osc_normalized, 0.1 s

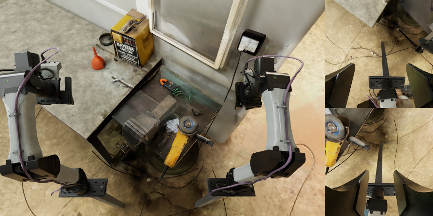R 284 -361 356, 37 2 -93, -2 -100 -3, 42. L 275 382 412, 48 1 -88, 1 -100 -1, 87. Camera -148 -18 1065, 51 -1 -86, 0 -100 0

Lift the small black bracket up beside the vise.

[0.071, 0.050, -0.135, 0.004, 0.018, -0.070, 0.32, 0.000, 0.000, 0.000, 0.000, 0.000, 0.000, -1.00]
